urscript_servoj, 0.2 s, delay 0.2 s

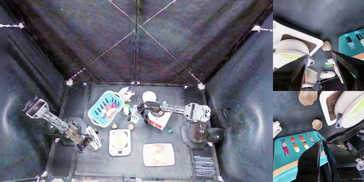R joints -18 14 9 38 42 158, 68 49 130, -27 56 -78, -88 19 44, 0. L joints -30 -25 48 24 60 100, -49 222 125, 24 -29 -93, 79 61 2, 45. Camera -228 -6 1225, 44 0 -90, 3 -100 2
servoj([-0.3103, 0.2449, 0.1577, 0.6712, 0.7405, 2.7644]) # right
rq_move(255) # right
servoj([-0.5284, -0.4328, 0.8434, 0.4233, 1.0536, 1.7494]) # left
rq_move(63) # left

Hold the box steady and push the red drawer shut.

servoj([-0.2547, 0.4590, 0.0186, 0.7493, 0.6273, 2.8159]) # right
servoj([-0.5420, -0.4060, 0.8469, 0.4214, 1.0556, 1.7451]) # left
rq_move(62) # left
